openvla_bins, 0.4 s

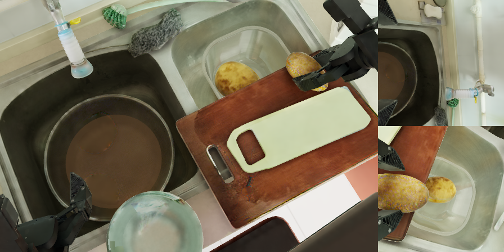R 254 -118 846, -41 10 91, 63 -68 36, 61. L -240 89 640, -24 -56 79, 95 -30 7, 108. Camera 1015, 0 -31 -95

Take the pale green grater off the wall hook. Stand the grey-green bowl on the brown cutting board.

128 124 104 128 126 122 254 131 146 135 114 152 140 105
